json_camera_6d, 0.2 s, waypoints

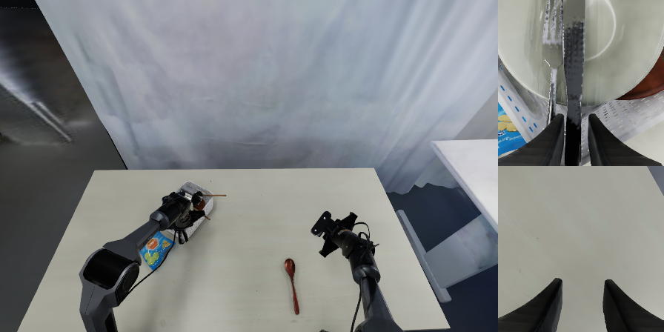R 279 217 857, 1 5 100, 63 -78 3, 30. L -249 223 943, -20 47 86, 91 -25 34, 16. Camera 955, 3 -66 -75
{"right": {"position": [0.279, 0.217, 0.857], "rotation": [-0.777, -0.628, 0.038, 0.629, -0.776, 0.031], "gripper": 0.030}, "left": {"position": [-0.249, 0.223, 0.943], "rotation": [-0.376, -0.847, 0.376, 0.905, -0.250, 0.344], "gripper": 0.016}}

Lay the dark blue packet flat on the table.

{"right": {"position": [0.279, 0.217, 0.857], "rotation": [-0.777, -0.628, 0.038, 0.629, -0.777, 0.031], "gripper": 0.030}, "left": {"position": [-0.249, 0.227, 0.946], "rotation": [-0.385, -0.843, 0.375, 0.901, -0.256, 0.349], "gripper": 0.000}}
